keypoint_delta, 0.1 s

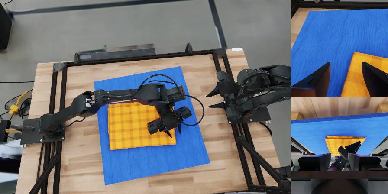R 247 726 279, -72 69 -6, 9 0 -100, 40. L 112 829 172, 41 65 -64, -90 19 -38, 36. Camera 966, -2 92 38, 100 2 0

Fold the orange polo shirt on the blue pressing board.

R500500500500500504500500496 L500503499494502499502502503
